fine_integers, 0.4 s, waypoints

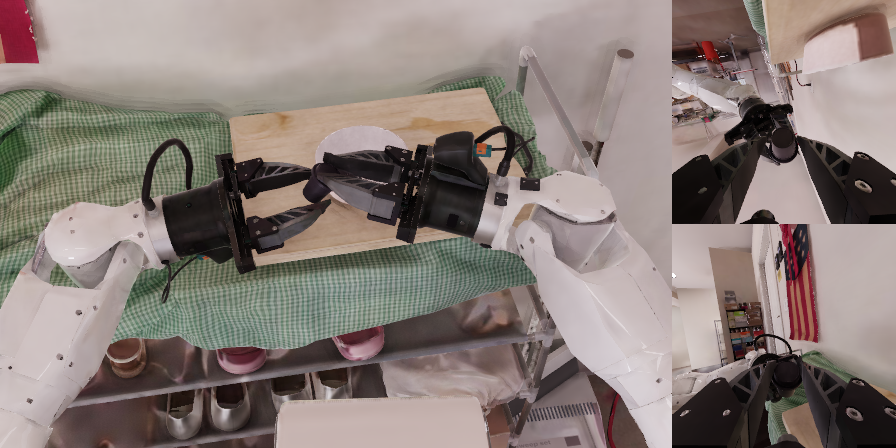R 477 23 457, 23 97 13, 97 -21 -13, 29. L 478 52 438, 19 -97 17, 96 22 18, 45. Camera -159 28 1083, 67 0 -74, -1 -100 -1
47726,2325,45668,-13113,-9044,-13445,2870,47822,5181,43800,10377,10498,-9775,4542

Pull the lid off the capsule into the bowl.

47774,2985,46229,-14770,-11014,-12617,0,47735,5240,44183,11567,12851,-9371,4550
